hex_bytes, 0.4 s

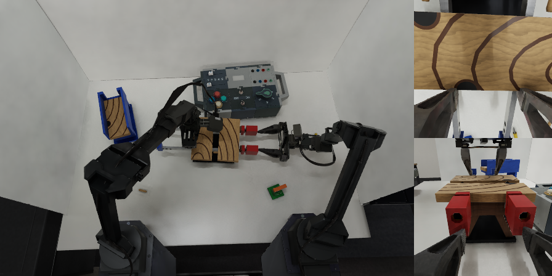R 201 926 382, -100 1 5, 5 -1 100, 66. L -66 897 386, 0 100 -1, -5 -1 -100, 67. Camera 1017, -1 92 39, 100 1 0

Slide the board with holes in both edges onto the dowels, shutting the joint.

7FE7F980280080080001386B809807800800800001
